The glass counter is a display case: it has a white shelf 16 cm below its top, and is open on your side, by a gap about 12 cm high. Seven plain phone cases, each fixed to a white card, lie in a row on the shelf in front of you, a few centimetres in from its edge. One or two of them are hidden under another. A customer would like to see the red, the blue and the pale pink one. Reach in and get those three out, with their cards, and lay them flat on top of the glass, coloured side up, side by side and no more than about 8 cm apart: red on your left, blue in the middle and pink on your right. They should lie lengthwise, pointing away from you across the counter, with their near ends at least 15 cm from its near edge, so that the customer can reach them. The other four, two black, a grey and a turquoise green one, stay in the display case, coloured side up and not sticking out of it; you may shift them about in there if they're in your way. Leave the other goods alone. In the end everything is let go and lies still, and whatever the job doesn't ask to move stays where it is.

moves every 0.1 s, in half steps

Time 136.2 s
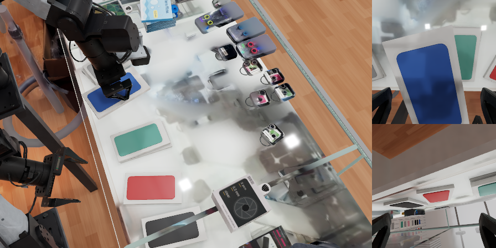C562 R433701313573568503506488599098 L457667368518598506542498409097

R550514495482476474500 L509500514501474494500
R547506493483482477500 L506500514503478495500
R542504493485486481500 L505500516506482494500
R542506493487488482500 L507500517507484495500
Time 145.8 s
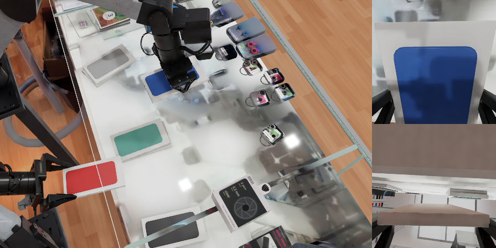C562 R422704315582554520471509595090 L495671376513599506541500409090

R425470526509490509490 L531500510
R428466525509490509490 L525500509
R424456523505488507490 L521498507
R409448526507486508490 L523496508499502497490
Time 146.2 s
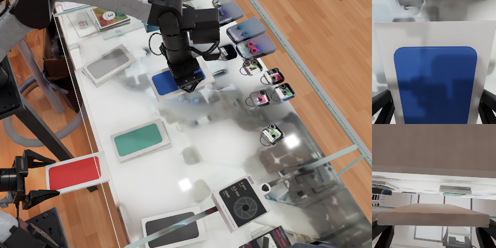C562 R412700317580555523467509594090 L498672376513599506539501408090

R425458526509488509490 L519496508
R436448527507488508490 L508506506499502502490
R443434526505488503490 L501516507
R431420531507484504490 L499524506498500504490
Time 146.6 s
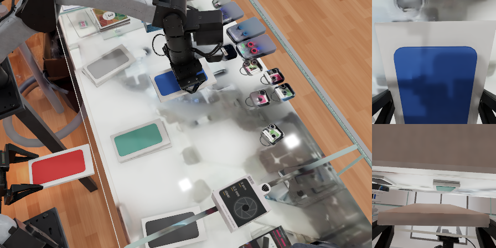C562 R404694318580555525465509593090 L500674377512599506537501407090

R441438530510486507490 L499518506
R458430532509486505490 L495520504498498504490
R472416535507484499490 L495518504498498504490
R472400544509482500490 L495518504
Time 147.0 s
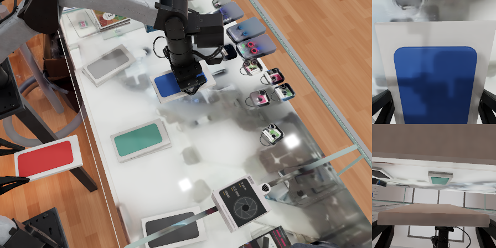C562 R399685320579555527463508592090 L499676377510599506537502407090

R473420542510482503490 L497516505
R495426552509482500490 L497512505
R519426558507482495490 L495510504
R536414569506482492490 L495508504
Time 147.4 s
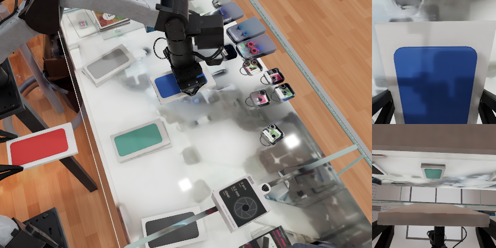C562 R398677326577557530461505592090 L500677377510599506537502407090

R553422571507482490490 L495508504
R565438569507482488490 L495508504
R576452565505482487490 L494508503
R558460549501484485490 L494508503
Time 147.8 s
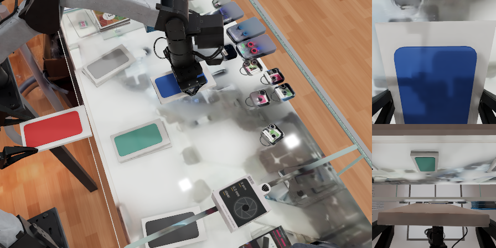C562 R408672335576557531461501592090 L500677377510599505538501407090

R560460545500484484490 L494506503
R565466548503486486490 L494506503
R582466550503488486490 L494506503
R566462537500488482490 L494506503
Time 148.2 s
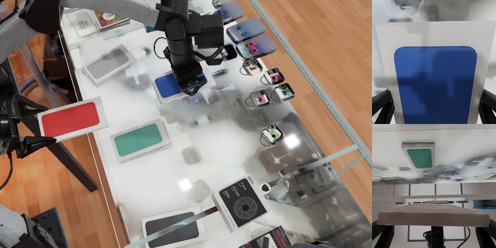C562 R418672341576557532462499592090 L500677377510599505538501407090

R565464535497488480490 L494506503
R571472538500488482490 L494506503
R587476542500492484490 L494506503
R569468528495492479490 L494506503
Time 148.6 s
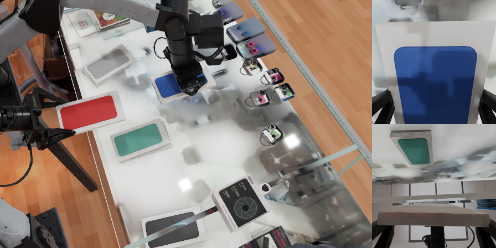C562 R427673346576557533463496593090 L500677377510599505538501407090

R563476522492490480490 L494506503
R556482523495490484490 L494506503
R560484519494492486490 L494506503
R555484516492492485490 L494506503
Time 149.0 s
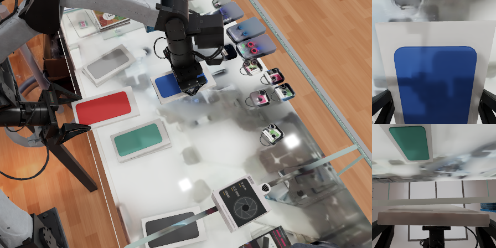C562 R435674350577556532463498593090 L500677377510599505538501407090

R540482510493492487490 L494506503
R531488505492492489490 L494506503
R523492503493494492490 L494506503
R521496502495494493490 L494506503
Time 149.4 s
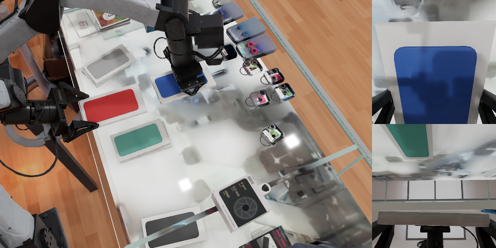C562 R440675352577555532461500592090 L500677377510599505538501407090

R518500500494494494490 L494506503
R517504498493494496490 L494506503
R518508496492496498490 L494506503
R519512494492498498490 L494506503
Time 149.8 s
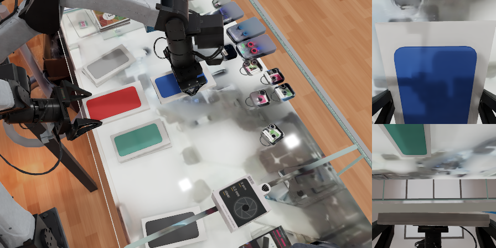C562 R442675354577554534460500592090 L500677377510599505538501407090

R515512492492498498490 L494506503
R512510490492498498490 L494506503
R510512490492498498490 L494506503
R508512489492498498490 L494506503
R508510489492498498490 L494506503
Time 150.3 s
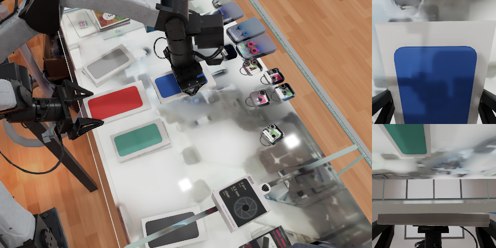C562 R442675354577554534460500592090 L500677377510599505538501407090

R508510489492498498490 L494506503
R507510490494498499490 L494506503
R507510490494498499490 L494506503
R506510489 L494506503
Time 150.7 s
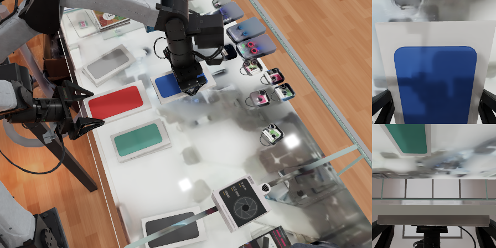C562 R443675354577554534459501591090 L500677377510599505538501407090

R506510489 L494506503
R506510489 L494506503
R501504494499500502514 L497504501501500503514
R498500499502502501510 L500500500500500500510
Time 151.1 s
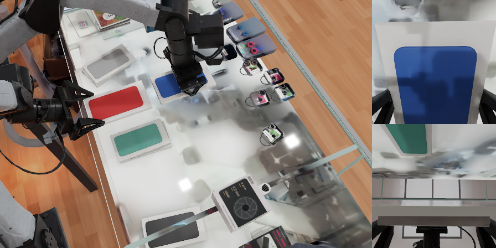C562 R443676354577554534459501591094 L500677377510599505538501407094

R509482500505504491507 L506470501499500493508
R519462503510506478500 L510440498500500487500
R523454503511506472500 L513426498500500484500
R529440502512508461500 L514402499501500478500
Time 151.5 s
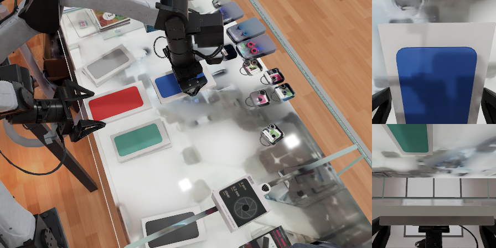C562 R443675353578553534460501592098 L500677377511599505538501407097

R531432501514510457500 L517382498501500473500
R514438496512506465500 L514396499500500475500
R494448490510502476500 L512422499500500482500
R466458479509498487500 L495450493500500491500
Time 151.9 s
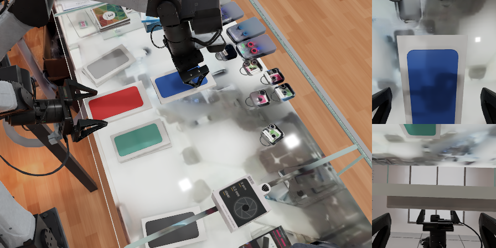C562 R446671351585543531463506593098 L502667377519598505538497407097

R443462474512496495500 L482462486
R429470471517494502500 L470462480
R425476476524496510500 L468454474500500491500
R431480481525496513500 L472448472498498490500
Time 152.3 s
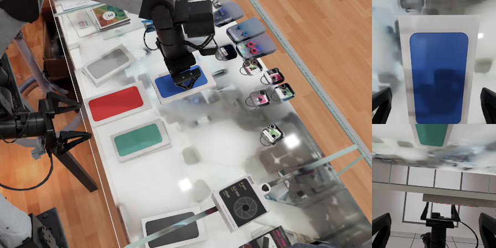C562 R436672343583544533459510591098 L496668376516599505538498408097

R441500480524500515500 L464450465498500490500
R447518476520500513500 L455458460498498490500
R452534467514500512500 L446460460499498493500
R473556465507502508500 L442462460500498491500
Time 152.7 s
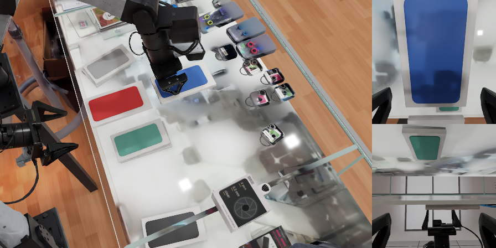C562 R428677338579549536458501591098 L487668372516599504538498407097

R492568468504504505500 L438464460498498490500
R503574477503504504500 L432468462498498490500
R500546487 L455466469498498490500
R513542493500498500500 L453470473498498490500
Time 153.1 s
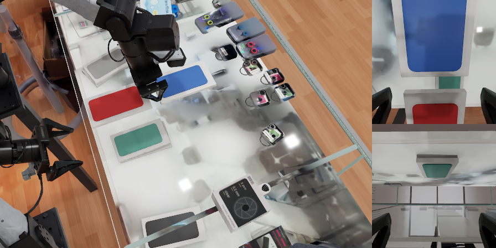C562 R428689333578553532462500593098 L477668367516599504538497407097

R522542501501498498500 L451476474499498488500
R529546497496498495500 L442478473500500491500
R532536495490496493500 L454474476500500491500
R529524502492496494500 L465474481500498491500
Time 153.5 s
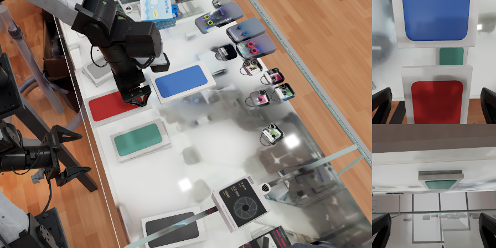C562 R432697332577555531464497593098 L468669365517599503537497407097

R527514505492494494500 L472478485500498491500
R524508506493494492500 L478478486501498489500
R520504504491494491500 L482478486501498489500
R518502505494494490500 L486476488501498489500
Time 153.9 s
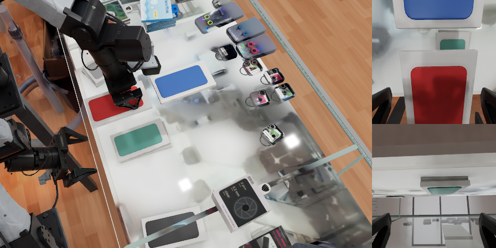C562 R435701332577557530465499594098 L463671363517598503538496407097

R515502506496494491500 L487476491500500491500
R516500504496494491500 L489476492500500491500
R516500504495496493500 L490478490500500491500
R515500506495496493500 L492478489500500491500
